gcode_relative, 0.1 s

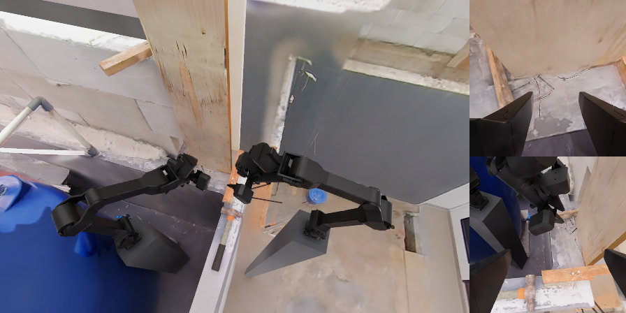R 143 -56 287, 31 69 -65, 92 -40 1, 86. L 249 107 109, 58 -32 -75, -49 -87 -1, 41. Camera -176 -35 975, 49 -3 -87, -5 -100 1

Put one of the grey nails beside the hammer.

T2 G91 G1 X4.1 Y-2.4 Z-16.5 A0.1 B0.3 C0.9 S34.2
